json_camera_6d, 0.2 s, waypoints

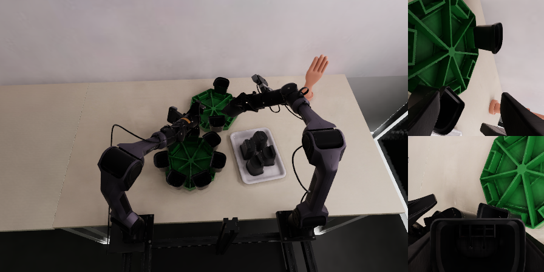R 140 -127 1015, -78 11 61, 62 13 77, 74. L -18 -95 1042, 41 -40 82, 30 -79 -53, 62. Camera 1010, -1 -50 -86
{"right": {"position": [0.140, -0.127, 1.015], "rotation": [-0.007, -0.985, 0.174, 0.624, 0.132, 0.770], "gripper": 0.074}, "left": {"position": [-0.018, -0.095, 1.042], "rotation": [-0.860, -0.468, 0.205, 0.303, -0.790, -0.534], "gripper": 0.062}}

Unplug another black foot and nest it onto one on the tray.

{"right": {"position": [0.119, -0.117, 1.001], "rotation": [0.053, -0.962, 0.266, 0.543, 0.252, 0.801], "gripper": 0.057}, "left": {"position": [-0.020, -0.094, 0.999], "rotation": [-0.891, -0.386, 0.240, 0.160, -0.760, -0.630], "gripper": 0.062}}
